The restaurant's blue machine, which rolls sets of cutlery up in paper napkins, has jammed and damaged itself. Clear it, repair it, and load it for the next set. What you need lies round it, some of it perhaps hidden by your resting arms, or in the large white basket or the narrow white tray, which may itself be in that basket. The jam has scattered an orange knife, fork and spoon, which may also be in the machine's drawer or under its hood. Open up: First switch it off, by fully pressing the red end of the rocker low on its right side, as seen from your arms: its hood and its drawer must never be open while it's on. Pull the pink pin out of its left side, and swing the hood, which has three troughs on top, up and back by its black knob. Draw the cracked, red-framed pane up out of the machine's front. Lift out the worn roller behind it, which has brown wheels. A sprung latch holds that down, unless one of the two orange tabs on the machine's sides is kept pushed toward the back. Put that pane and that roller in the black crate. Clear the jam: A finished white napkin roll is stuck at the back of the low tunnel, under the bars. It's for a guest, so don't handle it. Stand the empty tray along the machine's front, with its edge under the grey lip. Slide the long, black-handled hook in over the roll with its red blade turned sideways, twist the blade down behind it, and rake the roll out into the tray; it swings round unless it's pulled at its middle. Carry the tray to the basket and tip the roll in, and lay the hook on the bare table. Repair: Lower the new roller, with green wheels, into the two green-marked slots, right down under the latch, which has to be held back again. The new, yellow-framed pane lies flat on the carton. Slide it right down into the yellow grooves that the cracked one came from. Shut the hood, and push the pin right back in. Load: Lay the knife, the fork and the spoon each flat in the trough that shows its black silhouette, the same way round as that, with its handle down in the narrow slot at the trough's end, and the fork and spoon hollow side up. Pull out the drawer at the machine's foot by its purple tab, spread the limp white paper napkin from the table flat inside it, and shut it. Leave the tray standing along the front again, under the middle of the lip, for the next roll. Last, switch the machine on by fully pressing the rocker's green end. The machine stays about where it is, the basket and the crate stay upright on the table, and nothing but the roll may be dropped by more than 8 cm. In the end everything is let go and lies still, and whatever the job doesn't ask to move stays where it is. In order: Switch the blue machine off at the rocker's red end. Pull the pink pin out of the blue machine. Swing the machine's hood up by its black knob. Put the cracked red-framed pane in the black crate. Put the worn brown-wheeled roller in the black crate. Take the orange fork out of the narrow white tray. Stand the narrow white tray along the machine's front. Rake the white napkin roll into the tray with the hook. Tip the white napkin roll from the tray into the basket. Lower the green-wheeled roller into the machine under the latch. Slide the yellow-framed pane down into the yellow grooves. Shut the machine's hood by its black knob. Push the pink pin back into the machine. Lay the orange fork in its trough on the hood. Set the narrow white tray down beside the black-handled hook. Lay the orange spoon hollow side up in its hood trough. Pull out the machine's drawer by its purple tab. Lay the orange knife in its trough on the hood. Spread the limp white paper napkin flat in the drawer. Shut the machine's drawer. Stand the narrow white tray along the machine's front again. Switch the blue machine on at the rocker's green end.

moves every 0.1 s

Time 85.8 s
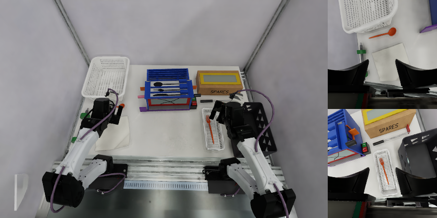C558 R572695365509556582597515479085 L421703367485567573594532490085

R498504508498496503495 L505500504500505501500
R496508516497493505495 L509499507500510501500
R492513528495487509488 L517498513500517502492
R488514539495482512491 L522496518500523503492
